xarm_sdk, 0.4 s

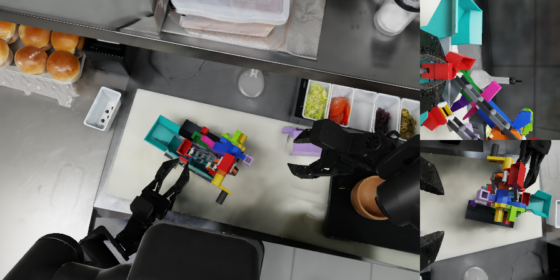R 365 -170 282, 5 52 -85, 100 -8 1, 55. L 298 109 139, 92 -28 -27, -29 -96 1, 25. Camera 153 -9 1110, 23 6 -97, 23 -97 0
right.set_servo_cartesian([365.0, -170.0, 281.8, 179.1, -31.4, 85.9])
right.set_gripper_position(498)
left.set_servo_cartesian([297.7, 109.2, 139.0, 177.2, -74.4, -14.1])
left.set_gripper_position(225)

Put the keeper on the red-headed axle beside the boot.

right.set_servo_cartesian([365.1, -169.8, 281.9, 179.1, -31.4, 85.9])
right.set_gripper_position(506)
left.set_servo_cartesian([297.2, 108.5, 136.3, 177.5, -74.4, -14.4])
left.set_gripper_position(109)
